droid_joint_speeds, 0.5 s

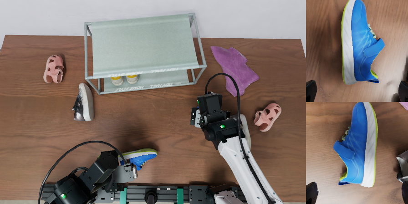R joints 15 81 57 -46 18 18, 310 -222 133, 40 -22 -89, -15 -97 18, 90. L joints -45 41 37 -59 7 35, 114 114 132, 24 -39 -89, -96 -20 -17, 89. Camera 150 6 848, 28 -1 -96, 2 -100 1

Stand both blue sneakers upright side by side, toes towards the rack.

[-0.13, 0.39, 0.14, -0.15, -0.19, -0.03, 0.01, -0.30, 0.46, -0.09, 0.09, -0.38, -0.31, 0.02]
